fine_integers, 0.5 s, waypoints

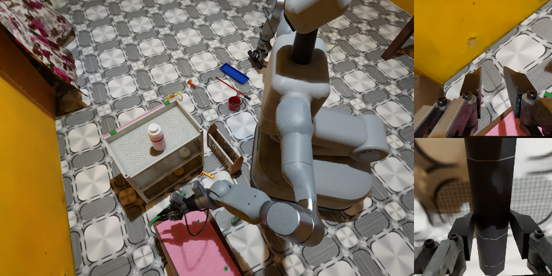R 90 -809 75, 13 -22 -97, 85 53 0, 37. L 443 545 353, 82 39 -41, 17 -86 -49, 23. Camera 208 707 1366, 9 -49 -87, -98 -18 0
9001,-80950,7515,14102,25449,-1881,3650,44267,54495,35292,-22642,1316,-12882,2309

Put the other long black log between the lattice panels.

9121,-80946,11789,14079,25417,-1871,0,44282,54492,35296,-22626,1318,-12883,2442
